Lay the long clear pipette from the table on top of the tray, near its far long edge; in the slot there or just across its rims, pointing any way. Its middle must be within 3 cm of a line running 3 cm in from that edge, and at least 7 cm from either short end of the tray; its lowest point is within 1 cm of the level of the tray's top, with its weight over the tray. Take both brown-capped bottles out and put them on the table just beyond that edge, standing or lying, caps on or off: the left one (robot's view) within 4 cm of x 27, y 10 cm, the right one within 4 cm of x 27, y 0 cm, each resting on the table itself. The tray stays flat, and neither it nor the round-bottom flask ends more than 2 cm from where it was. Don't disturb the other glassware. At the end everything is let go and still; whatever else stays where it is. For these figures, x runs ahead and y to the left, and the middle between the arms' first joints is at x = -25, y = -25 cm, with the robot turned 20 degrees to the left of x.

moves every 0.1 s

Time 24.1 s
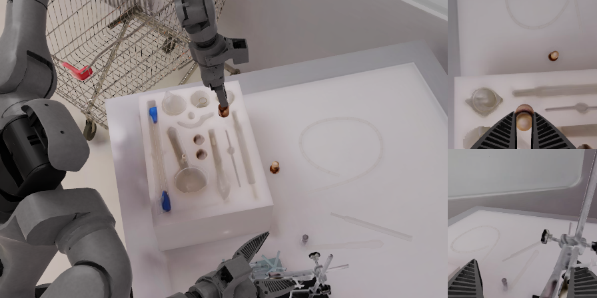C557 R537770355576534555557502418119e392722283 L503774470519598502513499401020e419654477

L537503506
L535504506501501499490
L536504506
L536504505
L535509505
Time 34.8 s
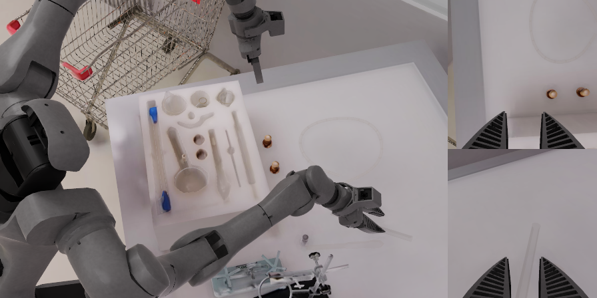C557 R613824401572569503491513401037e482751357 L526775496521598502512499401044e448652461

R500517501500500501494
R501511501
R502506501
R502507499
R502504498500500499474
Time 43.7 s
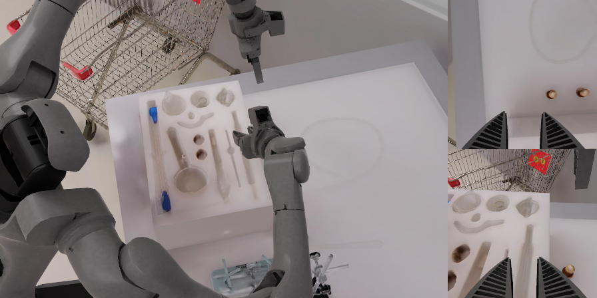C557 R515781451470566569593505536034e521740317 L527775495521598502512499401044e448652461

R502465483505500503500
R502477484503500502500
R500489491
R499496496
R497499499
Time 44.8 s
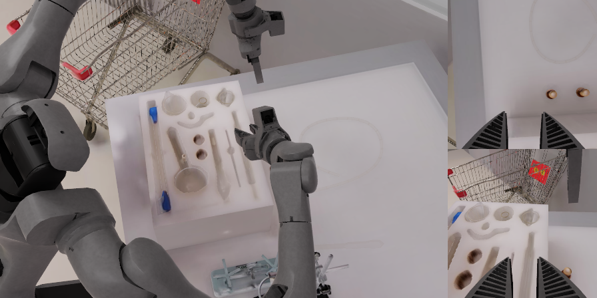C557 R516773446469563571593505536034e523738311 L527775495521598502512499401044e448652461

hold
hold
hold
hold
hold
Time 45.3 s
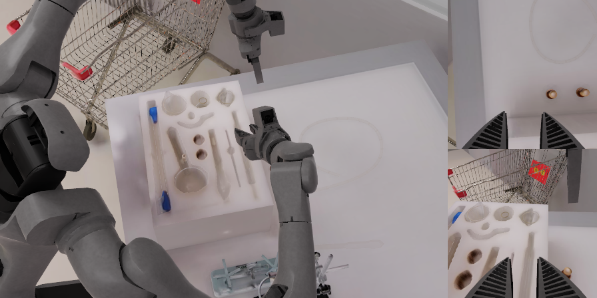C557 R516773446469563571593506536034e523738311 L527775495521598502512499401044e448652461

hold
hold
hold
hold
hold
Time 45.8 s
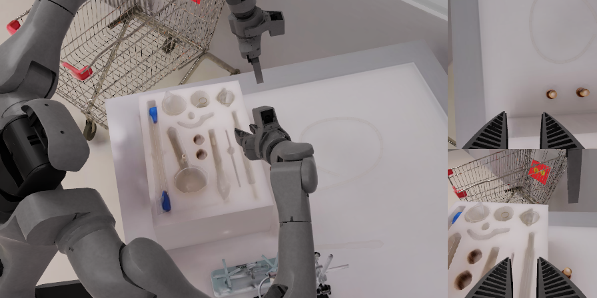C557 R516773447469562571593506536034e523738311 L527775495521598502512499401044e448652461

done
